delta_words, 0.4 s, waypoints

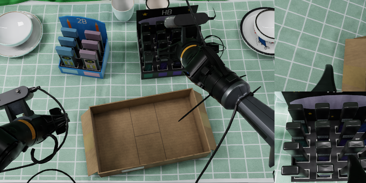R 110 684 426, -6 74 67, 100 0 10, 22. L -211 674 211, 10 89 44, 94 -23 26, 64. Camera 851, -1 92 39, 100 1 0

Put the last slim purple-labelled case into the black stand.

R right 1 down 16 near 1 tipaway 0 close 22 L right 0 open 1
